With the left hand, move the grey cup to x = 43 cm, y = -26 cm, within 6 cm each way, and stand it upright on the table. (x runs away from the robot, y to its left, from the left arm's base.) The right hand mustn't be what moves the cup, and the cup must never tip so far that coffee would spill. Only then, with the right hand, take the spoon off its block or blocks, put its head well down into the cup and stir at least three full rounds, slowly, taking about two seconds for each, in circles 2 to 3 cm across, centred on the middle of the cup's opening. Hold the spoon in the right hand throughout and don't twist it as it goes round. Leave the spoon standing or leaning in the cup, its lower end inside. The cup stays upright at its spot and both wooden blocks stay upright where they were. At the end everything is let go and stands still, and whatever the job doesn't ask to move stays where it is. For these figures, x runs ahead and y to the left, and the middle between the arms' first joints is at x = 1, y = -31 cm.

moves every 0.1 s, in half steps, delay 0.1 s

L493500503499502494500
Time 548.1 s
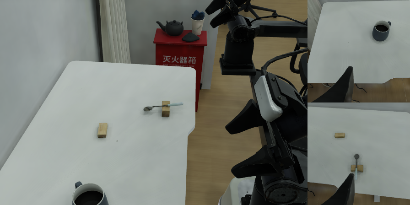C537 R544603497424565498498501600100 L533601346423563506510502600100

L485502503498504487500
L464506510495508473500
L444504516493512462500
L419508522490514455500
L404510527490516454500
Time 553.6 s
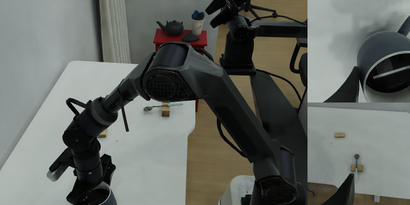C537 R544603497424565498498501600100 L462670371502600501545498589086

L469450505502500513490
L469450505501500514490
L471456505502500513490
L477470504502500511490
L487486502
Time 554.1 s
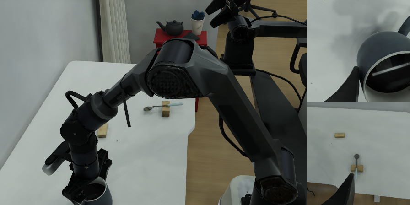C537 R544603497424565498498501600100 L459665372497600503544499590086

hold
L502504498
L502504498
L502504498
L502502498
L503502509
L503502517
L502500545
L504500570
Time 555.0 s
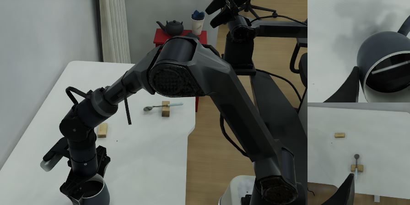C537 R544603497424565498498501600100 L459664373496600503544499590086

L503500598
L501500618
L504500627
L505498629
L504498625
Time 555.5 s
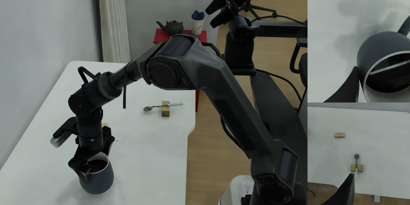C537 R544603497424565498498501600100 L459664393496600502545500589086

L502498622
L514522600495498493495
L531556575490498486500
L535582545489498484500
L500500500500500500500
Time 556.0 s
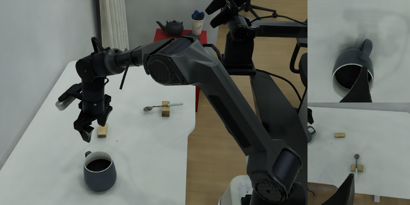C537 R544603497424565498498501600100 L456656417489599507545499589068

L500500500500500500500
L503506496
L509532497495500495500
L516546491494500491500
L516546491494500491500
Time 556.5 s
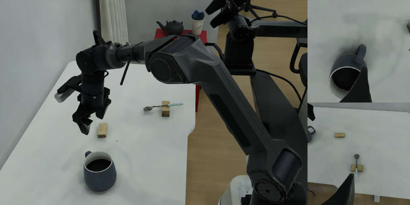C537 R544603497424565498498501600100 L454652421486599509545498589068

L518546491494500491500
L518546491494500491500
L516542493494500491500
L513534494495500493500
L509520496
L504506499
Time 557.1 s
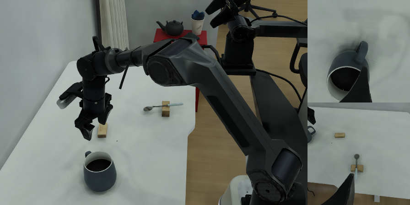C537 R544603497424565498498501600100 L456657420489599506545499589068

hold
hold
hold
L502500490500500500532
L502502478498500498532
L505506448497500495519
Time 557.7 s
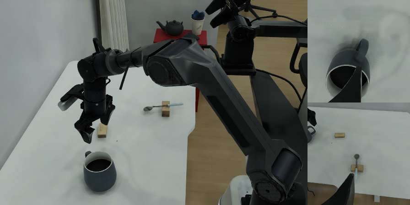C537 R544603497424565498498501600100 L457659419491599505545499589089

L504502423497500495500
L502498411496500497500
L503498415496500497500
L503496440
L501494460
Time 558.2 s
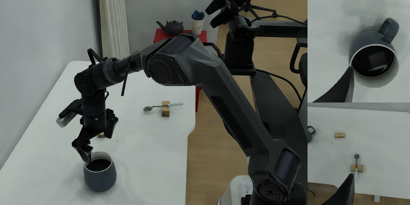C537 R544603497424565498498501600100 L460661404496600501544501590099

L498492479
L494490491
L493490495
L492490497
L494490497
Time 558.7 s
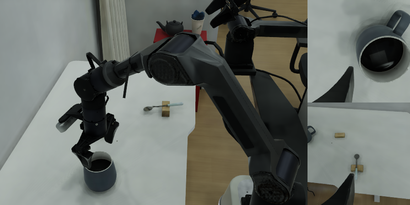C537 R544603497424565498498501600100 L461661401496600501545501589099

L494490497
L496492499
L496496499
hold
hold
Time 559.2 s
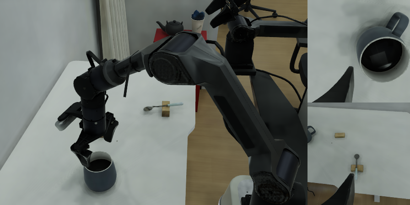C537 R544603497424565498498501600100 L460660401495600501545501589099

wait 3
L500514498
L503526494
L503546494
L505566495
L505570497
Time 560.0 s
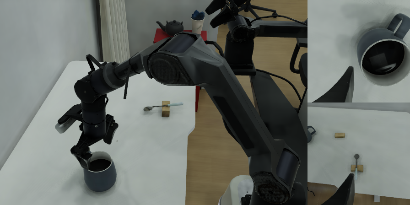C537 R544603497424565498498501600100 L460663401493600503545501589099

L505568497
L503550496
L503536496
L503524496498500498469
L503516494498500498469
